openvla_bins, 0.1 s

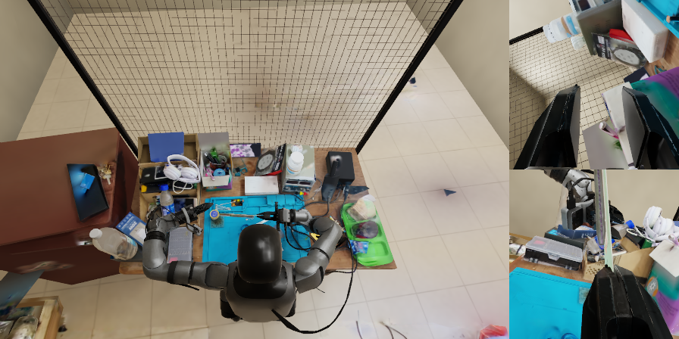R 19 179 1017, -98 -6 -18, 2 -98 20, 1. L -175 139 1021, 85 -34 40, -32 26 91, 30. Camera 1118, 2 -50 -86

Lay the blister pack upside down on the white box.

127 129 127 72 120 119 0 134 131 125 127 133 135 97
